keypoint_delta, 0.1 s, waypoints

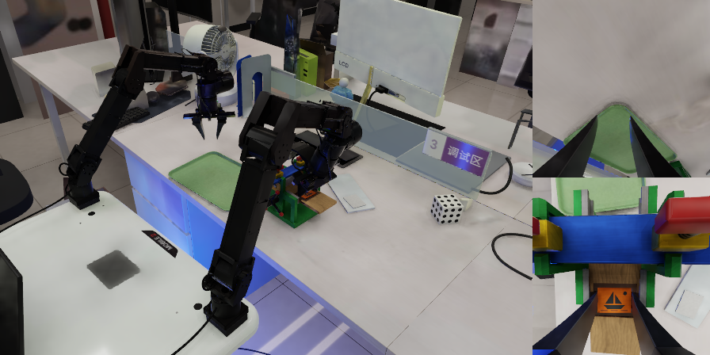R 107 656 923, -30 93 23, 73 7 68, 43. L -187 692 1292, 0 100 -1, 99 0 10, 40. Camera 754, 0 55 83, 100 0 0

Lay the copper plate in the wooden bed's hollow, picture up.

R504499502536503535472496476 L500500500504500501495500500
